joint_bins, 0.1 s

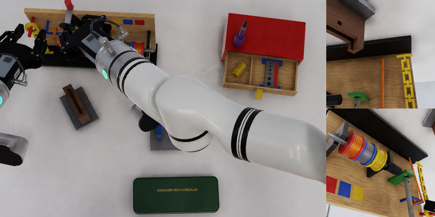R joints 86 112 -158 -53 16 23 -99, 488 202 190, 59 60 -54, -71 70 1, 16. L joints -2 -96 111 85 157 13 -22, 488 285 139, 87 -17 -46, 19 98 -1, 35. Camera 157 26 916, 26 2 -96, 7 -100 0

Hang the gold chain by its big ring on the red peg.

126 130 128 132 126 126 128 36 129 128 128 129 129 128 128 141
